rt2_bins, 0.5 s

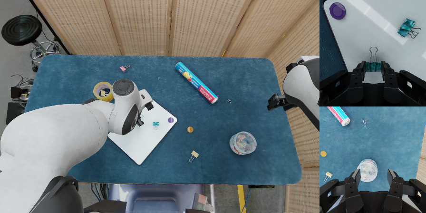R 513 -402 291, 0 0 -100, 13 -99 0, 50. L 489 142 50, -1 0 -100, -76 -65 1, 29. Camera 245 5 861, 37 3 -93, 10 -99 1

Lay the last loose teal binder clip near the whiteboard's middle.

0 128 128 128 128 128 128 104 124 127 118 128 128 128 255
